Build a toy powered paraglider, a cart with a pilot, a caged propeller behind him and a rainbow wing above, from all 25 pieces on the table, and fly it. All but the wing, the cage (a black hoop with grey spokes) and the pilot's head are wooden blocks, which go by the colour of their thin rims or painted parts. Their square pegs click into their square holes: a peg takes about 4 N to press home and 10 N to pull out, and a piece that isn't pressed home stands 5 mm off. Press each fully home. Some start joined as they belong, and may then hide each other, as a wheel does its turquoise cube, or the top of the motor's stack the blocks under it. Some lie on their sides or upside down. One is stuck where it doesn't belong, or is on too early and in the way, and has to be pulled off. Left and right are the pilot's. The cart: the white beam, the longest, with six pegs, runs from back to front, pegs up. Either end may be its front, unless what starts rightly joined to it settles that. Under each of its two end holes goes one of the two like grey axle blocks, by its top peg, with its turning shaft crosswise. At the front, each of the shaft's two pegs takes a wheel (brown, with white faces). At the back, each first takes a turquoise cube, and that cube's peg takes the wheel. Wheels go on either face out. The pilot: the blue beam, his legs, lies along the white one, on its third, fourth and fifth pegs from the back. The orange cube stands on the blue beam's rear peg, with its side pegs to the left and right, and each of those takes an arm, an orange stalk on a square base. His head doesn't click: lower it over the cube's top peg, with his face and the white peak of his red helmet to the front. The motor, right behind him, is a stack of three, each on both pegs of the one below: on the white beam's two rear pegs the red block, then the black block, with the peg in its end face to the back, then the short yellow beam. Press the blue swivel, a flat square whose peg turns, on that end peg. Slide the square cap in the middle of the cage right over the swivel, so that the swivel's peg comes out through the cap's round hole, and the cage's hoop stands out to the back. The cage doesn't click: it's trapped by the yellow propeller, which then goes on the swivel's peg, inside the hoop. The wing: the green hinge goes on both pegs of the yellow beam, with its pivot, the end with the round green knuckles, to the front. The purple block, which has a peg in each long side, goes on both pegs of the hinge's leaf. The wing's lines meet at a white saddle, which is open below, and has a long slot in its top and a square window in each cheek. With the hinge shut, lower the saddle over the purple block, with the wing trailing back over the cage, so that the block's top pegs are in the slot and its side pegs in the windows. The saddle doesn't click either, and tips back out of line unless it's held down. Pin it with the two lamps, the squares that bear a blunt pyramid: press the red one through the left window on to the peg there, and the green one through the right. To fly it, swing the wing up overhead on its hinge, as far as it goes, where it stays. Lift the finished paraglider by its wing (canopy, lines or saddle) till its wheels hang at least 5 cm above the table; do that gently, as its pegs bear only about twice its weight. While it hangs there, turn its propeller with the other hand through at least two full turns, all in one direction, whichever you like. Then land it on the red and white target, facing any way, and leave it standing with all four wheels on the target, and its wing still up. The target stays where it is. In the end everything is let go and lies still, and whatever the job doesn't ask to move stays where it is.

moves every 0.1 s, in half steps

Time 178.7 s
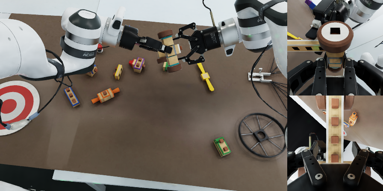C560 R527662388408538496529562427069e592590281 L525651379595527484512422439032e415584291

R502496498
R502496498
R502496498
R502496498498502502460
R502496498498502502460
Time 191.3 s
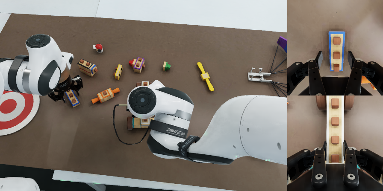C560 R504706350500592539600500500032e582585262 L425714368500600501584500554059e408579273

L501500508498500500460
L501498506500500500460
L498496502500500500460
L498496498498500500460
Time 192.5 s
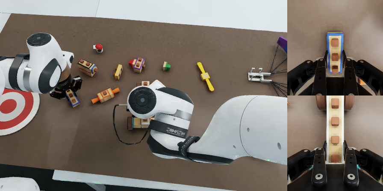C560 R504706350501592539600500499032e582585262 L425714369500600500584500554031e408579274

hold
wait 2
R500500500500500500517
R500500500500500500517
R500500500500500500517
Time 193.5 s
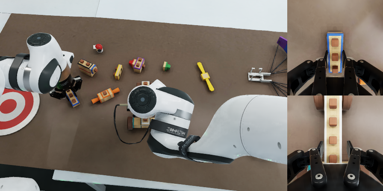C560 R505706350502592538600499499049e582585263 L425714369500600500584500554031e408579274

R492498499
R492498499
R492498499
R494498501
R496474496 L502474500
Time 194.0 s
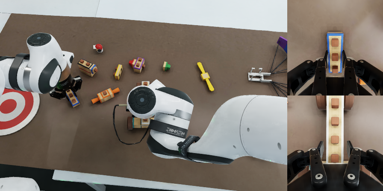C560 R504705350501592539600499500049e582585262 L425714369500600500584500554031e408579274

R497452490 L504450500
R504420483 L534420495502510500490
R516398476496500498500 L561400492502518500490
R542406480492496497500 L587406485502522498490
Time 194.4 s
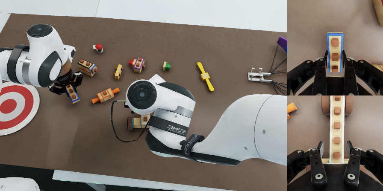C560 R503695350500592539600500501049e586583260 L428704369498600499586502550031e409579269

R565422487487494495500 L599420482502522496490
R584444494485492495500 L599438482502522496490
R572472497489494495500 L569464487499514494490
R580486500487494495500 L569472487499514494490
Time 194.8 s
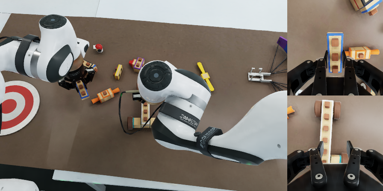C560 R512685351500594535600498506049e595580256 L441695367498600501591502542031e410578263

R586494499485492495500 L575474488497514494490
R597492502483490496500 L591470487497518494490
R578494500488492497500 L575476488497514494490
R582492500488492497500 L579478490497514494490
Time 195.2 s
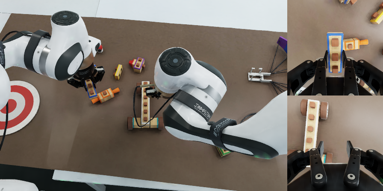C560 R523684353500596529599497512049e600579254 L451690366498600501594502534031e411579262

R586494499486492497500 L583482490497514494490
R597496502483490496500 L597480488497516494490
R576498500486494497500 L580488492497512494490
R578498500486492499500 L584492494495512494490
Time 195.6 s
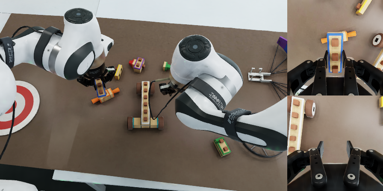C560 R534682356500597523598496517049e604578253 L461686364498600503596501526031e412579262

R582500500486490499500 L590496495495512494490
R595500503484488498500 L602496494494514497490
R576500498488492499500 L584500496494510497490
R576500500486494499500 L586502497494512497490
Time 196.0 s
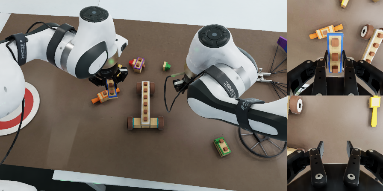C560 R544682358500598519597495523049e607578253 L471684362499600502598501520031e413579264

R578502500486492499500 L589504501496514498490
R591502503484490500500 L599504500496516498490
R572500501486492499500 L579508502496512500490
R575500505486492499500 L581512502496512500490
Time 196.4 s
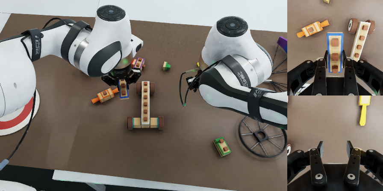C560 R556683360500599512596496529049e610578253 L484682361500600501599500512031e414579269

R575498507486492499500 L585518504498512500490
R584498512484490500500 L597520500498514500490
R567498509486494501500 L579520502498510500490
R563498510488494501500 L569530503498510500490
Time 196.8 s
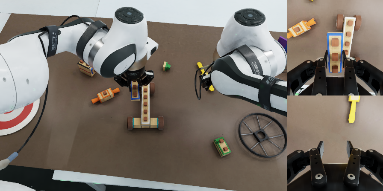C560 R567683362500600507594498534049e611578253 L495683360500600501600500505031e416580275

R555500509488494499500 L555538507498508500490
R551502509488494499500 L549542507498506500490
R547504511490496499500 L547542507
R541504512492498499500 L545538508500504498490
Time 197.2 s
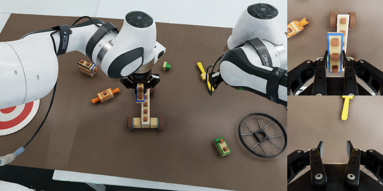C560 R574682363499600503592500538049e612578253 L499687359499600500600501501031e418582280

R529506509492500497500 L537530510
R525508510494500497500 L529530509
R521508510494500497500 L523530510
R523510512494502497500 L521532510
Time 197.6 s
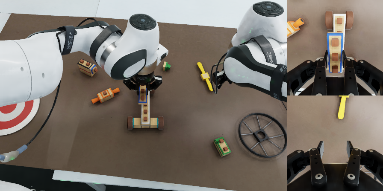C560 R577682363498600502592501540049e613578253 L501689359499600500600501499031e418582283

R525510512494502497500 L519534510
R527510513494502497500 L519536508
R525510514494502497500 L517536506
R519510512494502497500 L517532506
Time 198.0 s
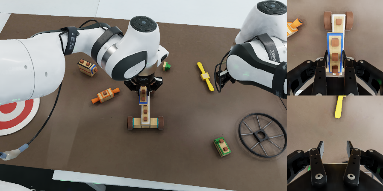C560 R580682364498600501592501540049e613578254 L502692360499600499600501499031e419583284

R515510511496502496500 L515526507
R511510509496504496500 L513522505
R509510507496504496500 L513520505
R509510507496504496500 L513518505
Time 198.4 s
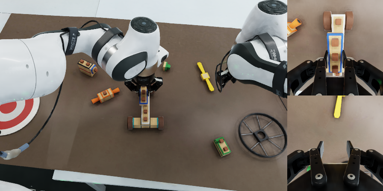C560 R580682364498600501591501540049e613578254 L502692360500600499600500499031e419583285

R509510507496504496500 L513518505
R507508507496504496500 L510518503
R505506508 L506514503
R503502506 L500508504
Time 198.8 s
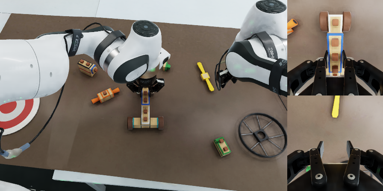C560 R581683365500600499592501539049e611578256 L504695360500600500600500500031e420584286

L498502504
L498496502
R500498496 L498494500
R500498496 L500494500
R500498496 L500494500
R500498496 L500494500
R500498496 L500494500
R500498496 L498494500
R500498496 L498496500
R500498496 L498496500
R500498496 L498496498
R500498496 L498498498
R500498496 L498498498
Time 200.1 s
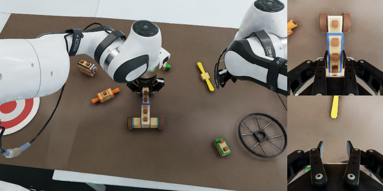C560 R581683366500600499592500539049e610579256 L504695360500600500600500500031e420584287

R500498496 L498498498
R500498496
R500498496
R500498496
R500500496 L496500498
R500502496 L496502498
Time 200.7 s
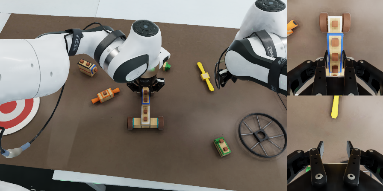C560 R581683366500600499592500539049e611579256 L504694361501600501600499500031e420584287

L496502498
L498502498
L498500498
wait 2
L500504500502500502490
L500506502506500501490
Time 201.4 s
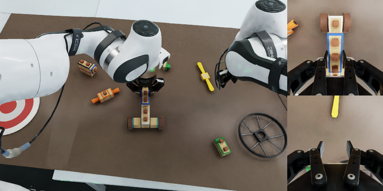C560 R581683365500600499592501539049e611578256 L503695360500600501600500500031e420584287

L502508502
L504508500
L504506502
L504506504
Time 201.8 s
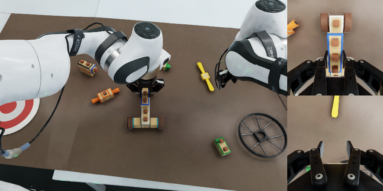C560 R581683365500600499592501539049e611578256 L503695360499600502600501500031e420584286

L504506504
L504506502
L502506502
L502504502
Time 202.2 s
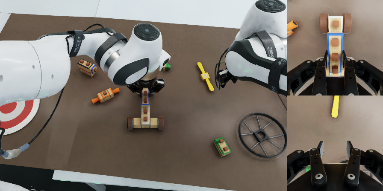C560 R581683365500600499592501539049e611578256 L504696360499600503600501500031e420584286

hold
L500502500
hold
L500504500
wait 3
L502504500
hold
L502504500
L502504502
L502504502
L502504502
L502504500
L502504500
L502504500
L502508502
L502512502
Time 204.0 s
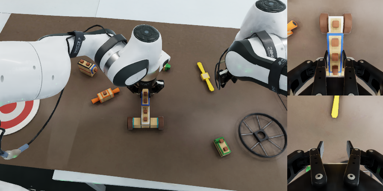C560 R581683365500600499592501539049e611578256 L504697360500600504600500500031e420584287

L502512500
L500512500
L500508502
L500504502
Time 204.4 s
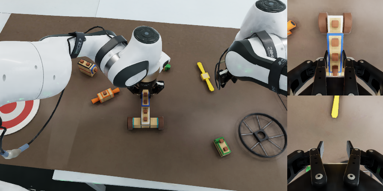C560 R581683365500600499592501539049e611578256 L504698360500600503600500500031e420584287

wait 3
L500508500
L498514500
L498520498
L496526496498500500490
L495530494
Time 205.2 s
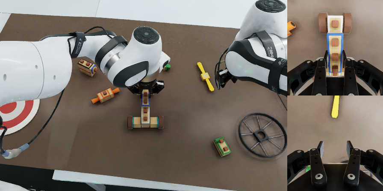C560 R581683365500600499592501539049e611578256 L504698361500600504600500500031e420584287

L495536490
L495542488494500501490
L493548487494500503490
L492552483492500503490
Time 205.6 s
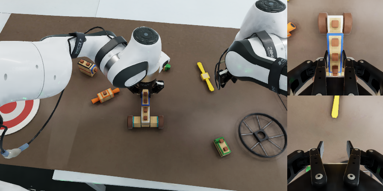C560 R581683365500600499592501539049e611578256 L504699361500600505600500500031e420584288

L490558481492500503490
L490564481492500503490
L490568479490500503490
L488570479490500503490
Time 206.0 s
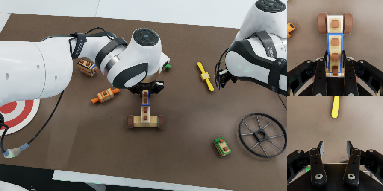C560 R581683365500600499592501539049e611578256 L504700362500600505600500500031e420585288

L487574475488500503490
L487574475488500503490
L487574475488500503490
L487574473488500503490
L487574473488500503490
L487574473488500503490
L487574473488500503490
L490554477490500503490
L494536481492500503490
L496516482494500503490
L501498486
L501498486
L499498486
L499498488
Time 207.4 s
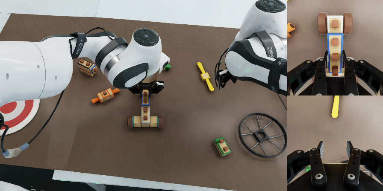C560 R581683365500600499592501539049e611578256 L504700362500600505600500500031e420585288

L499498488
L499498488
L499498488
L499498488
L499498492
L499500494
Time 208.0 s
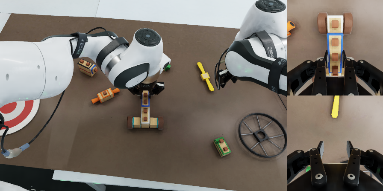C560 R581683365500600499592501539049e611578256 L504700361498600504600502500031e420585288

hold
hold
hold
hold
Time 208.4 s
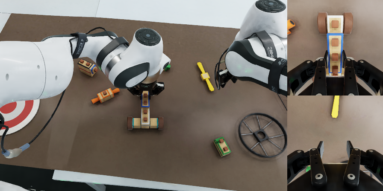C560 R581683365500600499592501539049e611578256 L504700360498600503600502500031e420585288

hold
hold
hold
L500500502502502498517
L500500502502502498517
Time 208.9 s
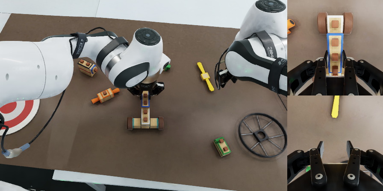C560 R581683365500600499592501539049e611578256 L504700360499600503600501500034e420585288

L500500502502502498517
L500498502502502498511
hold
hold
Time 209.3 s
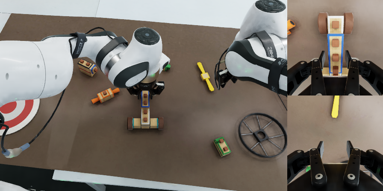C560 R581683365500600499592501539049e611578256 L503700360499600503600501500048e420585288

hold
hold
hold
hold
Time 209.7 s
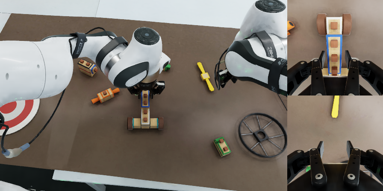C560 R581683365500600499592501539049e611579256 L504699361500600503600500500048e420585288

hold
L498476498
L498450498
L492422499502506500500
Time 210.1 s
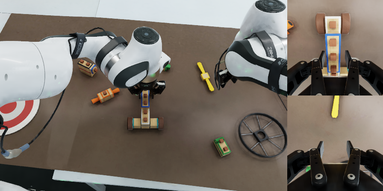C560 R581683365500600499592501539049e611579256 L505698360501600503600499499048e420584287

L484400500502512500500
L460402502504526498500
L442412504508536495500
L420436504510542495508
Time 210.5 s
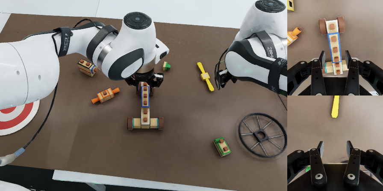C560 R581683365500600499592501539049e611579256 L502685362506600504599495485048e417581279

L404458504512544495508
L398476504513544493512
L398486504515546492500
L400496504515546492505
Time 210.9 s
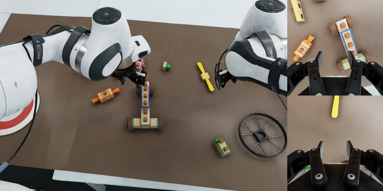C560 R581683365500600499592501539049e611579256 L489682364512599507592491461060e413579268

L402502502515546492500
L408508501517546492500
L412512501517546492500
L417518498519546492500
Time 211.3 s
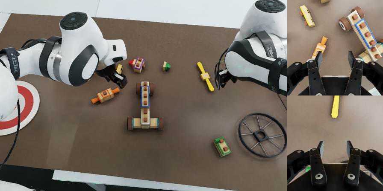C560 R581683365500600499592501539049e611579256 L474684367519598511579491440061e410578261

L423524498519546492500
L431534497519546492500
L441538496518544494500
L463528494514534495500
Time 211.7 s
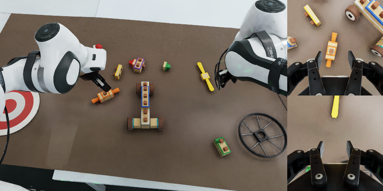C560 R581683365500600499592501539049e611579256 L463690368525596515563495423061e407578259

L479528492512528497500
L493526495512524495500
L499528494510524495500
L500528496508520497500
